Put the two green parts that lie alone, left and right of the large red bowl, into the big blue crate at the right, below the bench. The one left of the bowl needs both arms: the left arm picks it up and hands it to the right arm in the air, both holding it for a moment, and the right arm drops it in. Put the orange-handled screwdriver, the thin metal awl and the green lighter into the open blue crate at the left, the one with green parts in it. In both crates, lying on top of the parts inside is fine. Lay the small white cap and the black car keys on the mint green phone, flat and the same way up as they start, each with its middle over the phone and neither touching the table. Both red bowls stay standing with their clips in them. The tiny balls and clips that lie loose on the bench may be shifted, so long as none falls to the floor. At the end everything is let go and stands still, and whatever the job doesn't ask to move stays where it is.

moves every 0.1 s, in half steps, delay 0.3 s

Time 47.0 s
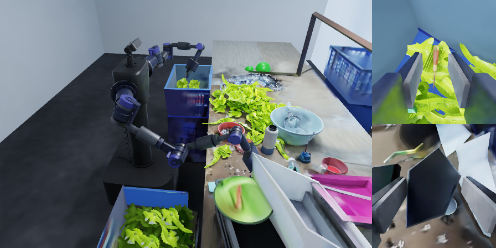C534 R610760507551584480463500407057e492733529 L502746822453586480461500592026e455681858

hold
R492504497500502500490e494506500
R465514492499512501490e483522499
R431526485497522506490e467542500
R400534478498532507490e453554500
R374538475497540506490e438566501
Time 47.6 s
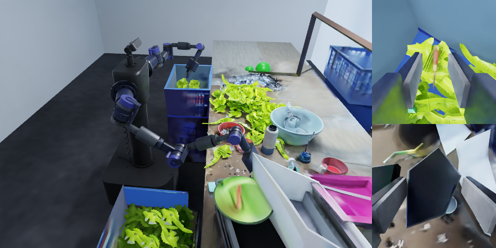C534 R608761506550584479461500408057e490735529 L502746822453586480461500592026e455681858

R354538475496546504490e426572500
R341532478496550501490e419570498
R338524481496550498490e417564498
R345520486497546497490e419556498
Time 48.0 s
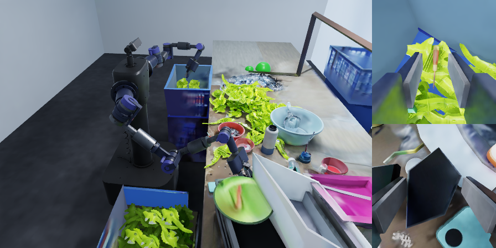C534 R585768502540585465438497422057e480746529 L502746822453586480461500592026e455681858

R363512491497540494490e428544499
R394508495497530494490e443532498
R438504498499518499490e468518497
R477502499500506500490e489506500
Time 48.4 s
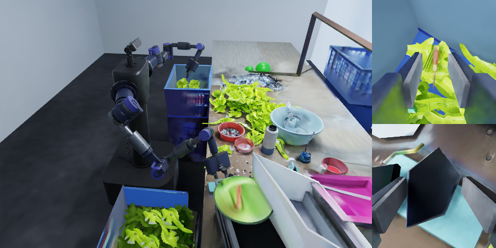C534 R552772498526584452413498450057e464759528 L502746822453586480461500592026e455681858

hold
hold
hold
hold
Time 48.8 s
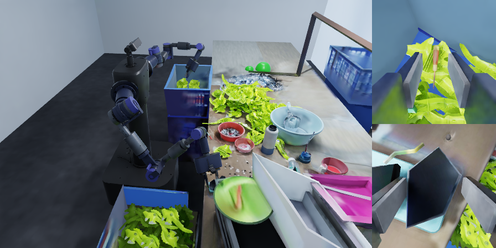C534 R540773498521583448408499460057e457762528 L502746822453586480461500592026e455681858

R499510501e494504503
R500526503e484508504
R500528503e484508504
R499514501e491504503
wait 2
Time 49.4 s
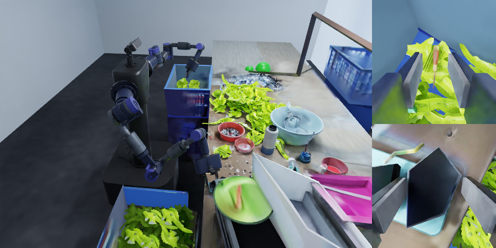C534 R540776498522583448408499460057e455763529 L502746822453586480461500592026e455681858

hold
hold
R500500500500500500514
R500500500500500500506
hold
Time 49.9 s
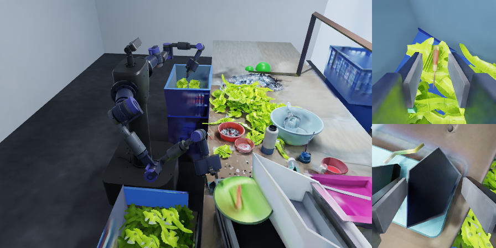C534 R540777498522583448408499460057e455764529 L502746822453586480461500592026e455681858

hold
hold
hold
hold
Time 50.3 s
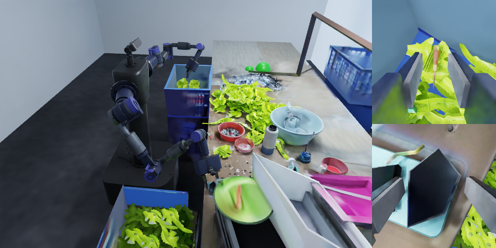C534 R540777498522583448408499460063e455764529 L502746822453586480461500592026e455681858

R500494500
R500484500
R500470500
R500456500
R501450499
R501450499
R538442503511500503500
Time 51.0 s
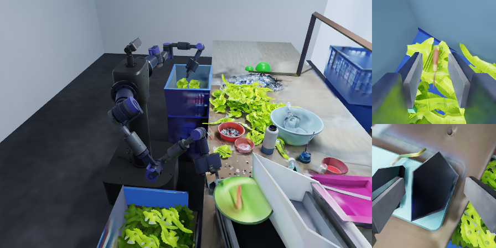C534 R540773499522583449408499460063e458762529 L502746822453586480461500592026e455681858

R576434506522500506500
R554454505515500502500
R513486502
hold
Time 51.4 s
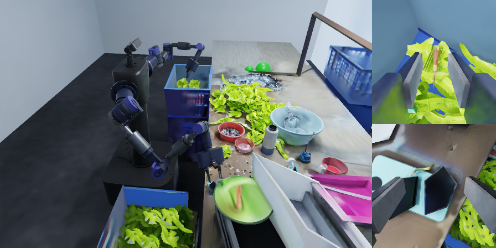C534 R545761499520586453408499460063e467756528 L502746822453586480461500592026e455681858

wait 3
R510502499e504498502
R531506496499494501500e511492503
R560512494499490501500e521484508
R584518493500486500500e529476511
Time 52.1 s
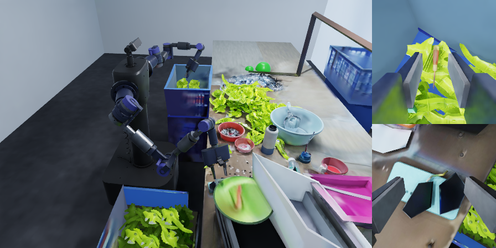C534 R550758499519588457408501460063e476750529 L502746822453586480461500592026e455681858

R601524494500484500500e536470513
R609530497500482500500e541464514
R613534504500480500500e542460516
R610536510500480500500e542458516
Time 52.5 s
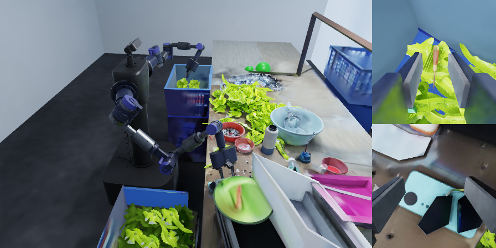C534 R564761497522588458412500453063e480747530 L502746822453586480461500592026e455681858

R601534515500480500500e538458514
R588534519501482499500e533462513
R571530521501484499500e526468511
R552522517501488499500e519474509
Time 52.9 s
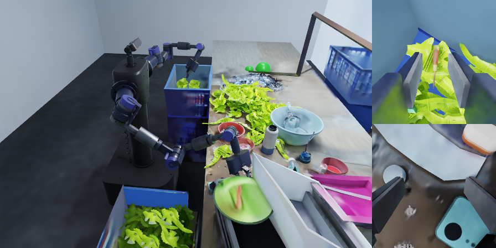C534 R588769498528588462420499440063e488739534 L502746822453586480461500592026e455681858

R529512511501494499500e513484505
R510506505e504494502
hold
hold
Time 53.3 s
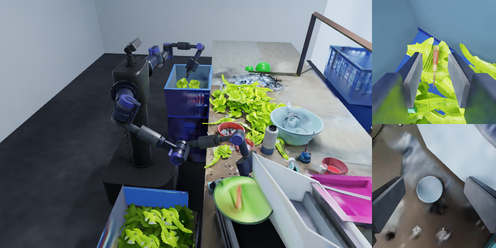C534 R601775502532588466427500432063e493733536 L502746822453586480461500592026e455681858

hold
hold
R500504500500500500485
R501508501500500500485
R501510501499500501495
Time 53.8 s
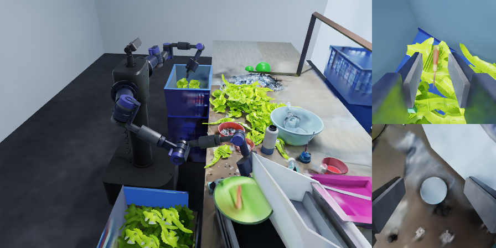C534 R602775502533588466427500431063e494732536 L502746822453586480461500592026e455681858

R500508500
R500508500
R500506500
R500506500
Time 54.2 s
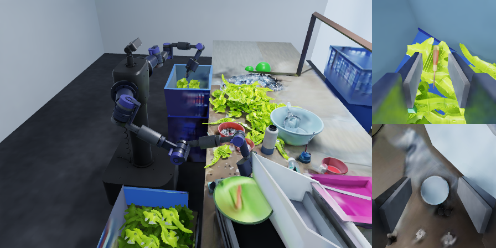C534 R602777502532588466428500431048e494732536 L502746822453586480461500592026e455681858

R500506500
R500506500
R500504500
R499506501
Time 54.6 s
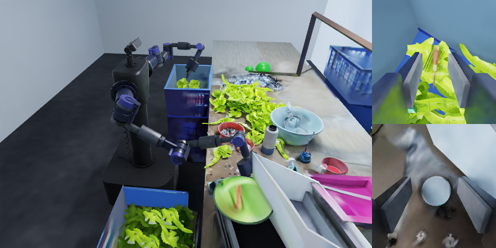C534 R603777502533588466428500431048e494732536 L502746822453586480461500592026e455681858

R499506501
R500506500
R500504500
R500504500
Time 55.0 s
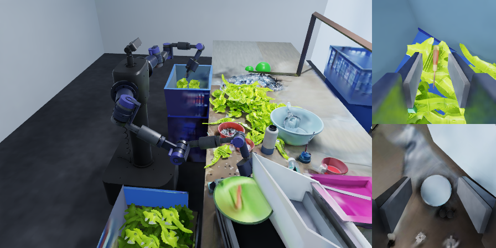C534 R602778502533588466428500431048e493733536 L502746822453586480461500592026e455681858

R500506500
R500506500
R500506500
R500502500
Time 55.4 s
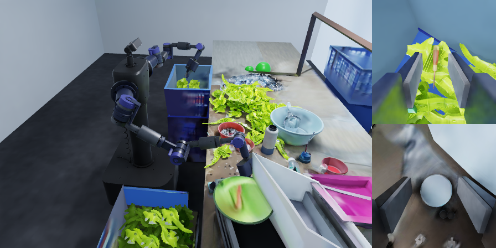C534 R603779502533588466428500431048e493733536 L502746822453586480461500592026e455681858

hold
hold
hold
R500500500500500500460
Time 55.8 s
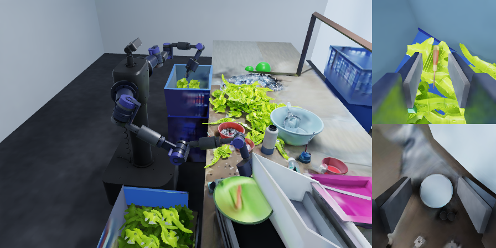C534 R603780502533588466428500431048e493733536 L502746822453586480461500592026e455681858

R500500500500500500460
R500500500500500500469
R499500501500500500469
R500500500500500500469
R500492500
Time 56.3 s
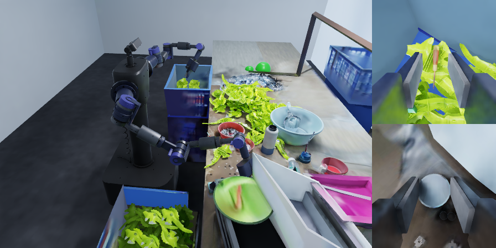C534 R603780502533588466428500431032e493733536 L502746822453586480461500592026e455681858

R501482501
R500472500
R500460500
R500454500
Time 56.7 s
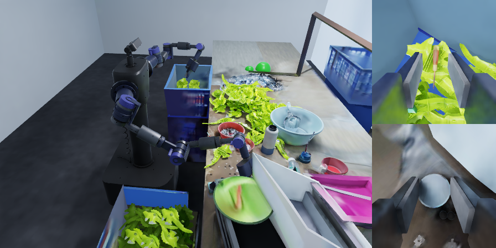C534 R602780503532588466427500431032e493733536 L502746822453586480461500592026e455681858

R500450500
R463440499501482499490
R427434497501466499490
R451466497500480500490
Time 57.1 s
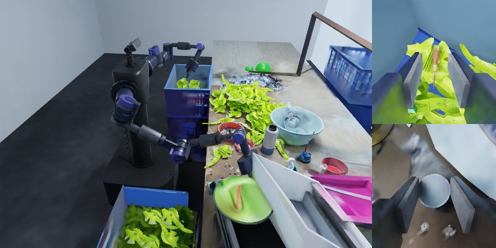C534 R602771504532588466428500431032e494732536 L502746822453586480461500592026e455681858

R487496498
hold
hold
hold
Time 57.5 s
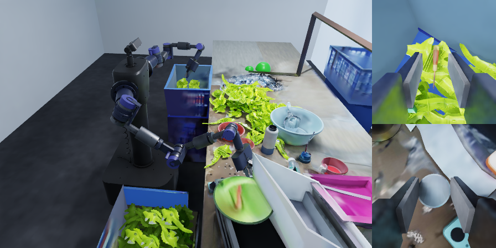C534 R593761502538588471439500421032e490736532 L502746822453586480461500592026e455681858

hold
R494506500501496501490e493508495
R479524501504486502490e475526485
R459542500504472502490e452548471
R441552498504462502490e432560462
R429548495503456500490e418562456
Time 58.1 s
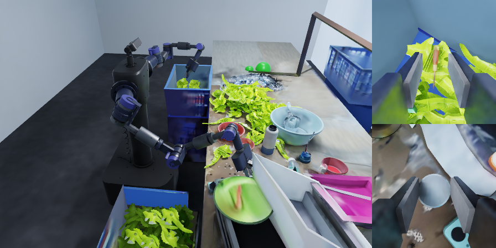C534 R592762503538589473442501419032e488738531 L502746822453586480461500592026e455681858

R424540494500456497490e414558454
R425528496499458496490e417548457
R438516498497466497490e432534465
R462508497497480497490e458518479
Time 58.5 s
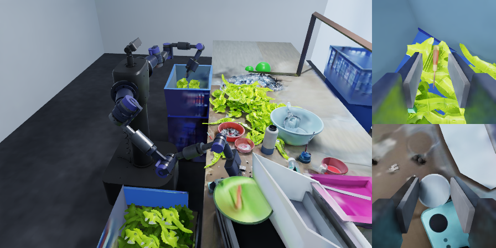C534 R580771503544589488469502405032e475749524 L502746822453586480461500592026e455681858

R485504498499494499490e485506492
R497502500
hold
hold
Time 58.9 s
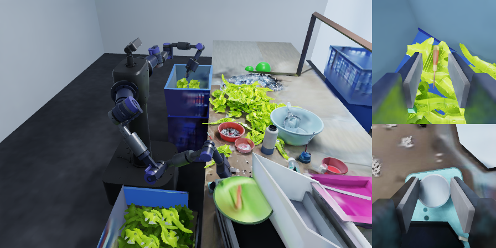C534 R569774503548588496490501401032e462756517 L502746822453586480461500592026e455681858

hold
R501508499e499500501
R504522499e494506503
R504524499e491506503
R501514499e496504501
hold
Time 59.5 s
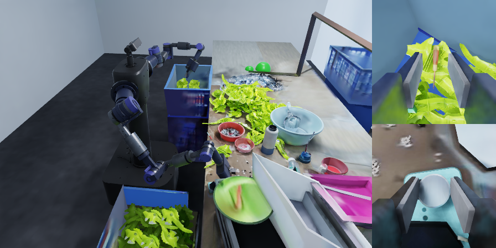C534 R570775502548587496489501401032e462756517 L502746822453586480461500592026e455681858

hold
hold
hold
R500500500500500500522
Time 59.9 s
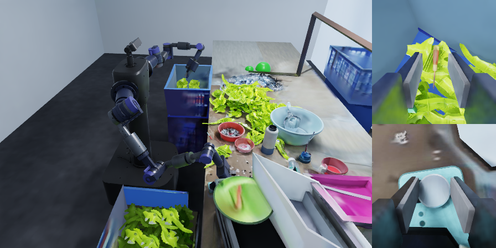C534 R570777502548587496489501401032e461757517 L502746822453586480461500592026e455681858

R500500500500500500522
R500500500500500500514
hold
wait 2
R500492500
